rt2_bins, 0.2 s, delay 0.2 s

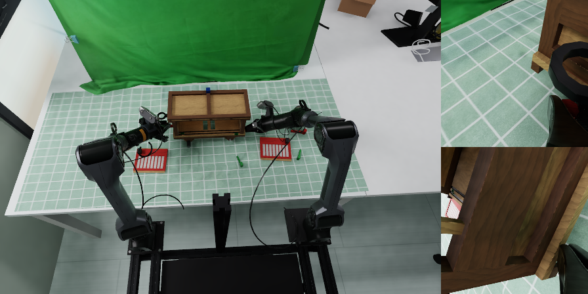R 397 -101 61, 16 79 -59, 40 -59 -70, 0. L 422 239 77, 65 -57 -50, -66 -75 -1, 15. Camera -170 45 951, 48 -3 -88, -5 -100 1

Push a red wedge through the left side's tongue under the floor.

0 128 128 128 128 128 128 255 129 128 128 125 127 122 255
